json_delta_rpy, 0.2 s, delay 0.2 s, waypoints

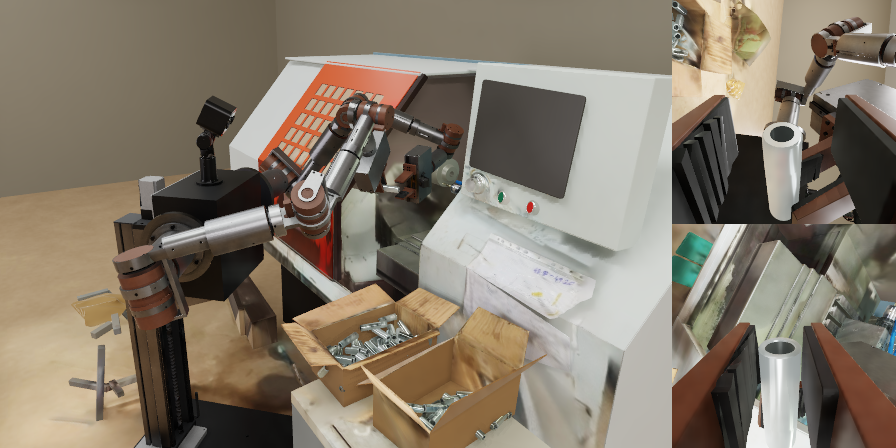R 514 144 412, 12 61 -79, 15 77 62, 18. L 573 148 405, -34 -92 -18, -4 -17 98, 40. Base. Head 16 28. Camera 758 -1310 832, -23 91 -34, 97 25 0

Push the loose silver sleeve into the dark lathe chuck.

{"right": {"position": {"x": -0.5, "y": 1.9, "z": 2.0}, "rotation": {"roll": 0.3, "pitch": 0.1, "yaw": 0.1}, "grip": 0.44}, "left": {"position": {"x": 0.0, "y": 0.0, "z": -2.0}, "rotation": {"roll": -0.1, "pitch": 0.2, "yaw": 0.0}, "grip": 0.00}, "base": {"forward": -0.1, "left": 0.1, "turn_left": 0.0}, "head": {"pan": -0.1, "tilt": -0.2}}
